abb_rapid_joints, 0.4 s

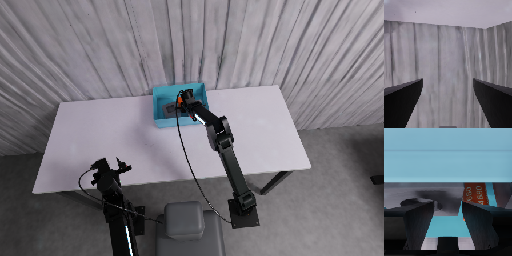R joints 21 148 116 -19 12 15, 602 -50 86, 66 3 -75, -5 100 0, 36. L joints 17 7 4 -12 -3 1, 224 332 204, 91 33 -26, -34 94 0, 64. Camera -150 -35 1072, 52 -2 -86, -7 -100 -2
T_ROB_R: MoveAbsJ [20.9,147.8,115.8,-19.0,12.1,14.8], vmax, fine, tool0;
T_ROB_R: g_MoveTo 36.1;
T_ROB_L: MoveAbsJ [16.9,7.3,3.9,-12.4,-2.8,0.9], vmax, fine, tool0;
T_ROB_L: g_MoveTo 63.7;

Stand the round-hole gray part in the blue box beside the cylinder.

T_ROB_R: MoveAbsJ [20.8,140.2,114.7,-26.1,12.1,14.8], vmax, fine, tool0;
T_ROB_R: g_MoveTo 41.8;
T_ROB_L: g_MoveTo 64.1;
